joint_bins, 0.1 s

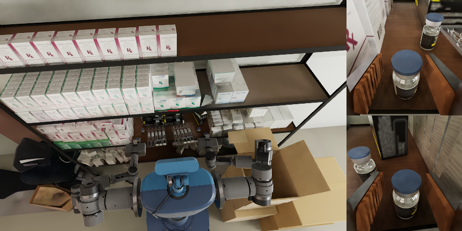R joints -47 58 -107 -26 82 99, 462 -260 47, 93 -10 -35, -11 -99 -1, 33. L joints 52 51 -104 31 69 -102, 464 256 46, 92 0 -39, 0 -100 0, 33. Camera -175 25 1278, 56 -4 -83, -9 -100 -1

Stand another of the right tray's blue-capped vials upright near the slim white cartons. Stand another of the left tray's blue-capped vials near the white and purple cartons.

142 127 127 154 127 123 124 119 127 122 107 129 136 122
